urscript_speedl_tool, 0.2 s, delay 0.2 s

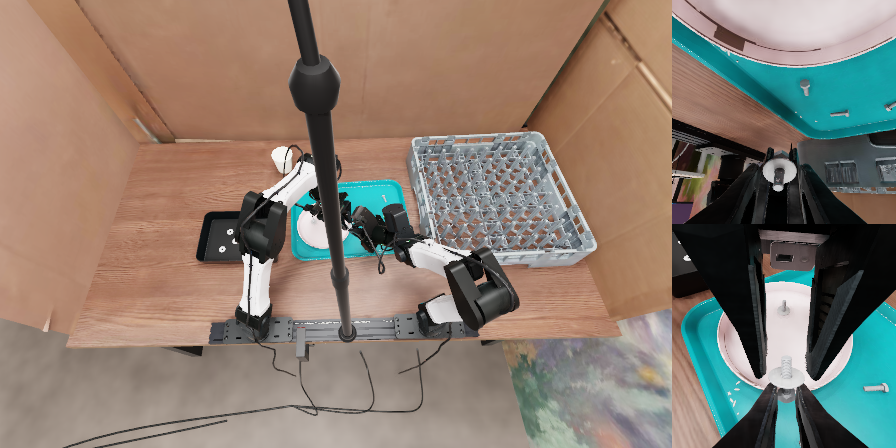R 39 885 471, -72 52 46, 50 -6 86, 10. L 18 869 483, 51 81 -30, 47 3 88, 24. Camera 989, -1 87 49, 100 2 0

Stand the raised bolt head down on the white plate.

speedl(in_tool([-0.003, -0.011, 0.000, 0.03, 0.01, -0.02]), a=5) # right
rq_move(255) # right
speedl(in_tool([0.000, -0.001, -0.001, 0.00, -0.02, 0.02]), a=5) # left
rq_move(154) # left
